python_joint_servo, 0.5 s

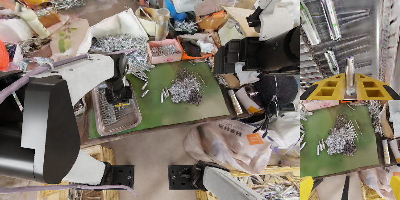R joints -14 76 97 -83 -5 -11, 271 -221 306, 48 -3 -88, -2 -100 2, 94. L joints -8 101 65 -58 1 -17, 286 127 43, -6 1 -100, 16 -99 -2, 11. Camera 56 7 550, 44 0 -90, 0 -100 0
right.servo_j([-0.240, 1.326, 1.693, -1.450, -0.079, -0.193])
right.gripper.move(0.094)
left.servo_j([-0.146, 1.759, 1.139, -1.014, 0.012, -0.300])
left.gripper.move(0.011)

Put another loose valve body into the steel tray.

left.servo_j([-0.117, 1.738, 1.048, -0.892, 0.005, -0.424])
left.gripper.move(0.007)
